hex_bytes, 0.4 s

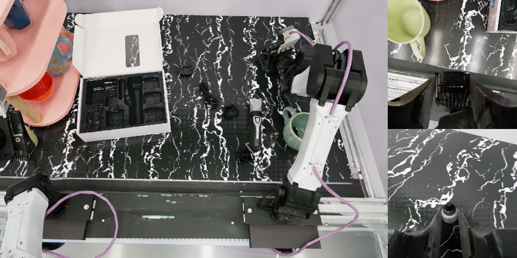R 263 698 656, -46 15 87, 89 3 46, 21. L -414 558 229, -9 82 56, 99 0 16, 45. Camera 724, 1 90 45, 100 -1 0

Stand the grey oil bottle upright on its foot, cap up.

7BF7FD81480781A7E6C4F800800800800800800FFF
